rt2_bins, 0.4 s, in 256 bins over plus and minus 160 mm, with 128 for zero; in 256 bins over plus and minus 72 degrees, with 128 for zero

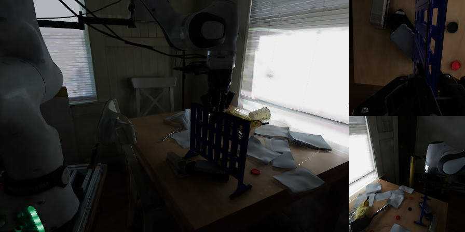R 497 146 219, 0 0 -100, 91 41 0, 17. Camera 249 -455 448, 16 93 -33, 99 -17 0

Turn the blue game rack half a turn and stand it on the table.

0 128 128 176 128 128 128 255
